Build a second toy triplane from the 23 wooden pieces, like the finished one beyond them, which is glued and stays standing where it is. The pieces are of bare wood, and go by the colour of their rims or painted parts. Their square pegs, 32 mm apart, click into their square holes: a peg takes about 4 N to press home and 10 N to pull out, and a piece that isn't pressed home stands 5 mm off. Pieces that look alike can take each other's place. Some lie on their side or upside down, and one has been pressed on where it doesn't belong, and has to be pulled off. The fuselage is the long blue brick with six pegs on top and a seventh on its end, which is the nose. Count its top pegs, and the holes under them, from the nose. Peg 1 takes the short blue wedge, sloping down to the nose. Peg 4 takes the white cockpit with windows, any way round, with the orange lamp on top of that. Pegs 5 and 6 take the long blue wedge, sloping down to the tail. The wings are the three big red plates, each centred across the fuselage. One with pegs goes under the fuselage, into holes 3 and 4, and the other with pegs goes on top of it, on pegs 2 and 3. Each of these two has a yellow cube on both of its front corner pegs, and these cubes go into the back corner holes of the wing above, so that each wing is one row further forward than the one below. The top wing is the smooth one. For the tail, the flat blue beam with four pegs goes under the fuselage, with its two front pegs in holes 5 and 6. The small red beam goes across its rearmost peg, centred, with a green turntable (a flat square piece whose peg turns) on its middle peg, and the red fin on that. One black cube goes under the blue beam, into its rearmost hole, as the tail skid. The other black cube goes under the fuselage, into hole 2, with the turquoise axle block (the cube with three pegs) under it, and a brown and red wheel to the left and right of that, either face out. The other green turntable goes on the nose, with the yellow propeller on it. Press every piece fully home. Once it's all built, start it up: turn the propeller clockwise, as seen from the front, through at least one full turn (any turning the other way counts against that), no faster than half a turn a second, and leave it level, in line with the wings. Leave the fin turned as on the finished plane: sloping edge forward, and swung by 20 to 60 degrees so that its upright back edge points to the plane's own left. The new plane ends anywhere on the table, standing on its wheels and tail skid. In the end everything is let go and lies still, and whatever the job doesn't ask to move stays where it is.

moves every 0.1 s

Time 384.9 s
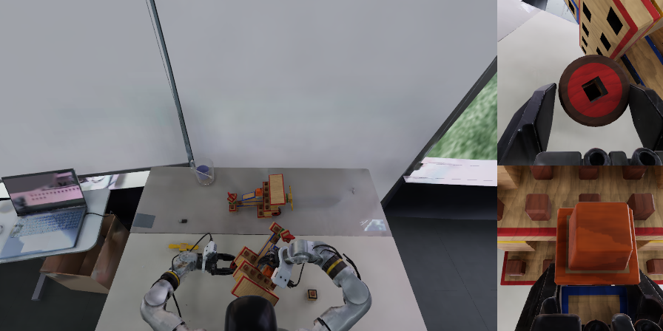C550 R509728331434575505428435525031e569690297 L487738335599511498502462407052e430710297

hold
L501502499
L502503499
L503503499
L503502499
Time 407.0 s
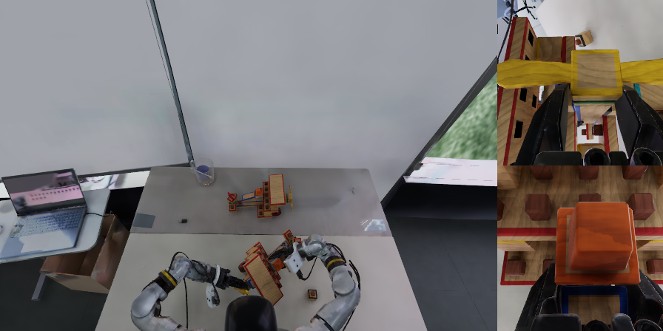C550 R517736335418556487450442564031e567702303 L494735316585551491456580540031e426703292

R498501498 L499501497499500501490
R498501498 L499501496
R501501499501500500490 L500501497
R503501501
R503501501
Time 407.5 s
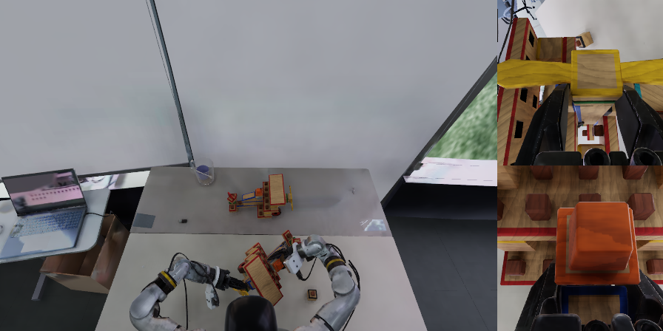C550 R517736334418555486450441564031e567702303 L494735315585552491455580540031e426703292

R503501501
R502501501
R502501501
R502501501
R502501501
R502501501
R502501501
R502501501
R502501501
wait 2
L499501499499501501514
L499500499499501501509
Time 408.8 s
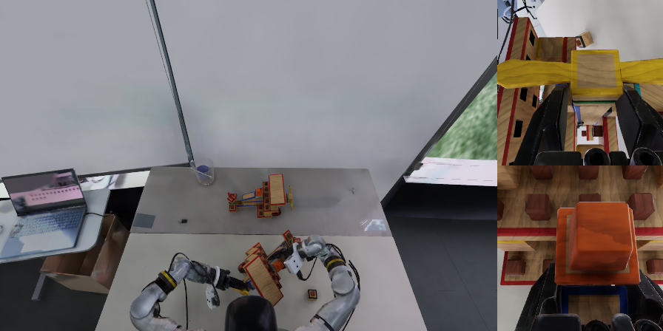C550 R517736334418555485449441563031e567702303 L494735315585552491455580539036e426703292

L499500500500501501506
R500499502
R499499502
R499499502
L490493502500500500500
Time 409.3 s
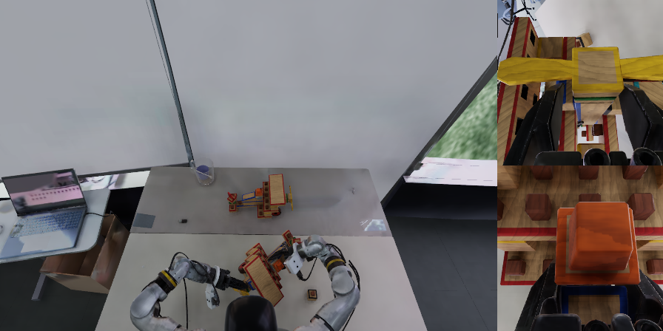C550 R517737334418555486449441563031e567702303 L494735315585552490455580539039e426702292

L479487504500499499500
L478485505493496499500
L484486503486494500500
L492488501480492499500
L495492500478491499500
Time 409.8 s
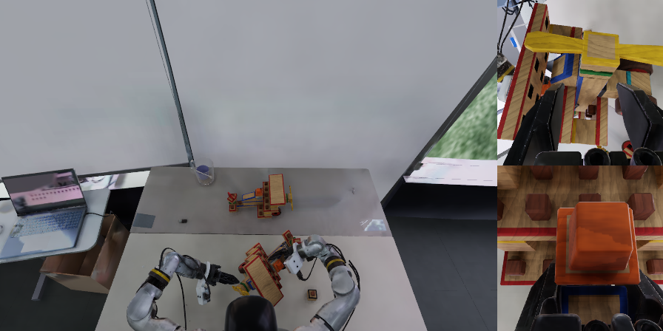C550 R517737334418555486450441563031e567702303 L487729317586550489453585524039e426699291

L497495500477491498500
L498495500477491498500
L498496500477491499500
L498496501477491499500
R502501495495506498490 L498498501477491499500
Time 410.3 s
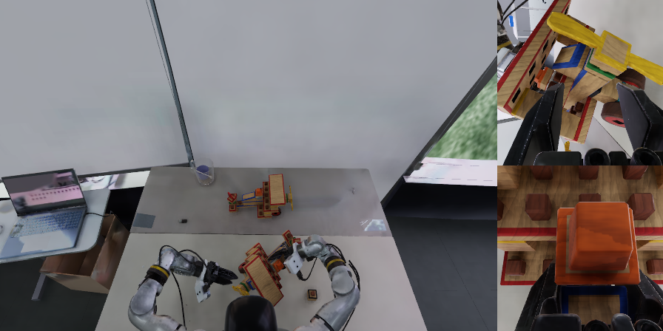C550 R517737334418555486450441563031e567702303 L486727317588545486454588493039e427697292

R505503491490512496490 L498499502477490499500
R506507486486514494490 L498499502477490499500
R505512483484514494490 L498499502476490499500
R504511483485514494490 L498500502477490499500
R505510484485514494490 L498500502477490499500
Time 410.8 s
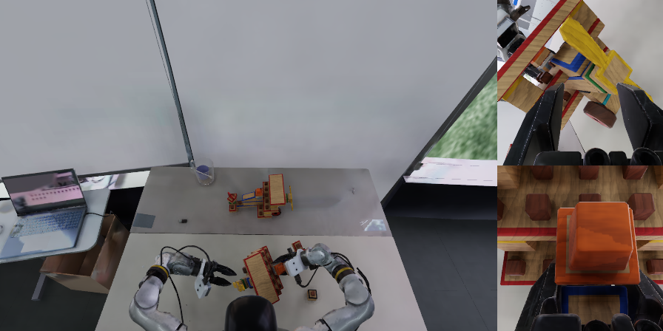C550 R520737330420559496465458584031e573696295 L485726318591538485459580456039e428694294

R505510483485514494490 L498500502477490499500
R506510483484514494490 L498500503477490499500
R505509483484515495490 L498500503477490499500
R504509483484515496490 L498501503477490500500
R505509481484514496490 L498502503477490500500
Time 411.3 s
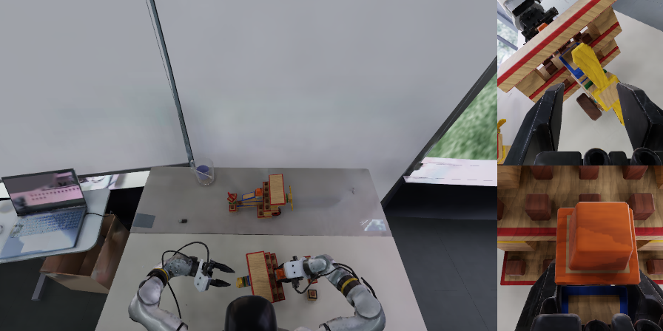C550 R523740325425566503485479597031e576692286 L484726318594531486469561427039e429693294

R505509481484514495490 L497503503477491500500e494505494
R505512481484514495490 L497505503477490500500e493507493
R505516482484513495490 L498504503477491500500
R504521485488508497490 L500504502480492500500
R502521489493504498490 L499506502481493500500
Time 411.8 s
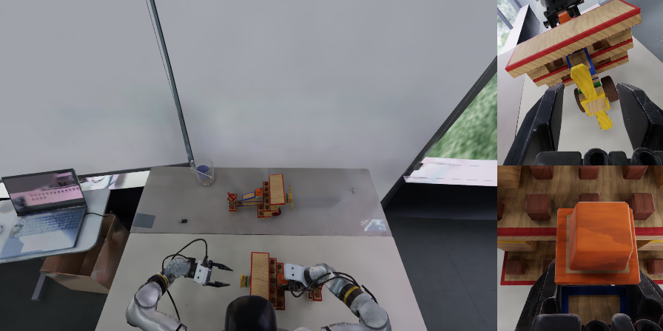C550 R526745320430572506506497600031e578691282 L483727319596526490481536409039e427694292

R501520492496501499490 L498507501484494500500
R500513492497498500490 L499505501490496500500
R500508493498497500490 L498508500488495500500
R500504494499497500490 L498510500485494500500e496507496
R501504493499497499490 L498510500485494500500e496507496
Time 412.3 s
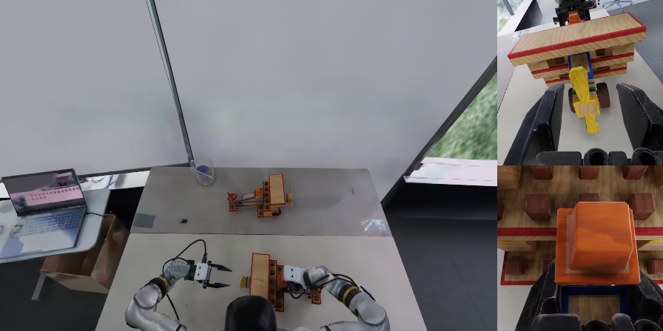C550 R526749320430572507508499600031e577692283 L483730320597523492488520403039e427695291

R501504493498497499490 L499508501487496500500
R501504493498496499490 L500507501489497500500
R500502494498497500490 L499509501488496500500
R500501496 L498509500489496501500
L499507499492497501500
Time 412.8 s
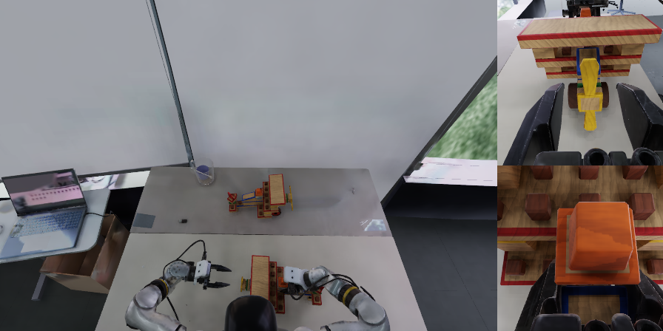C550 R526749319431572504506500600031e577692283 L482733321598521496495503400039e426697291

L499505498495499501500
L499504498
L499503498
L499503498
L499503498
L499502499
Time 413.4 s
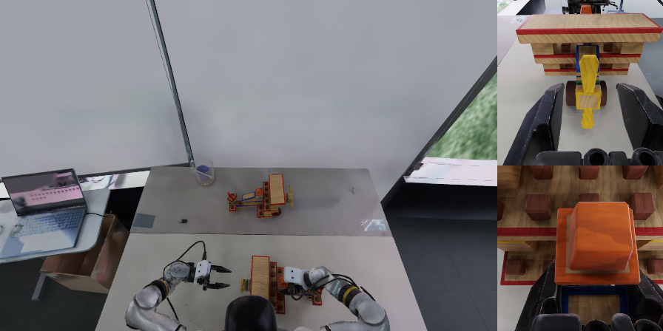C550 R526749319431572504505500600031e578692283 L482733321598521496496500400039e426697291

hold
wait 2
R499501500
R499501499501499502490
hold
hold
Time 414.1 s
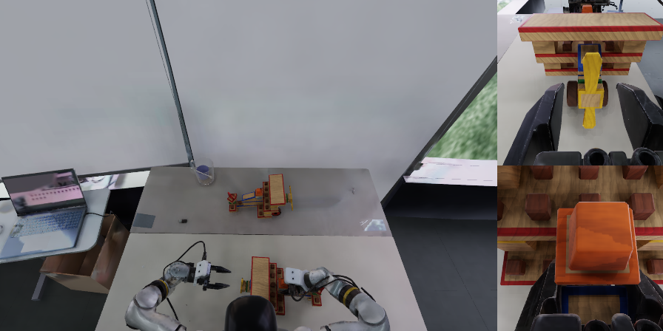C550 R526750318429571503505500600031e578692283 L482733321598521496496499400039e426697291

R500501501
R500502501
R501503500
R501503500499500501490
R502503499
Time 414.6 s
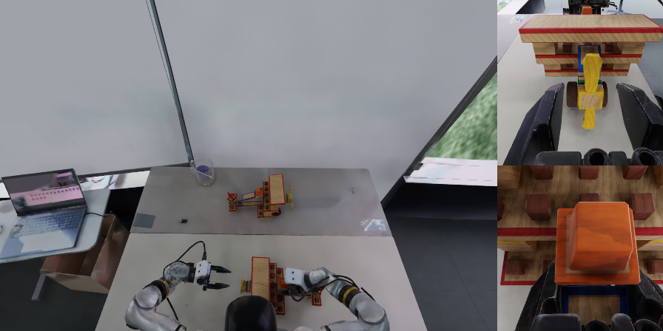C550 R526750318429570503504500600031e578692283 L482733321598521496496499400039e426697291

R503504499499501502490
R503503499
R502503499
R502502499
R502502499
R502502499
R502502499
R502502499
R501502499
R501502499
R501502499
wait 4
R504503499499501501490
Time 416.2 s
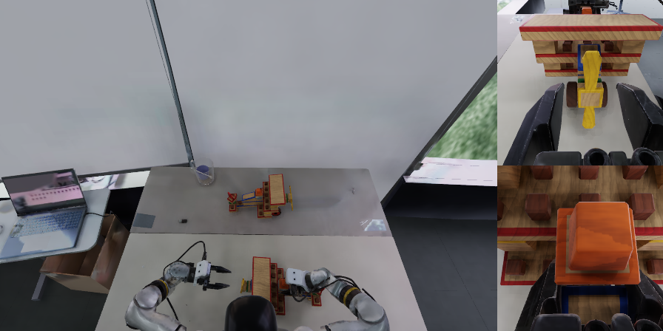C550 R526751318427569503504500600031e578693283 L482733321598521496496499400039e426697291

R507504499
R508506497498501502490
R508509496497501502490
R508510495496501501490
R508511495496501500490
